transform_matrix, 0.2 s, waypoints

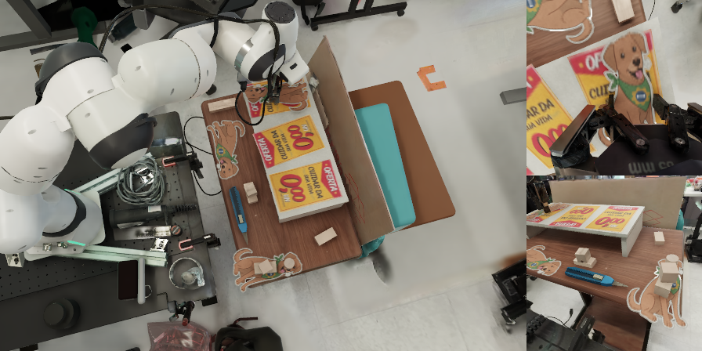R 632 261 91, 0 0 -100, 30 96 0, 62. Camera 459 -324 1159, 7 30 -95, 98 -21 1
matrix: -0.955 0.295 0.003 0.632 0.295 0.955 -0.002 0.261 -0.004 -0.001 -1.000 0.091; gripper: 0.062

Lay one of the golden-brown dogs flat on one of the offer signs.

matrix: -0.955 0.296 0.002 0.632 0.296 0.955 -0.003 0.261 -0.002 -0.002 -1.000 0.091; gripper: 0.048
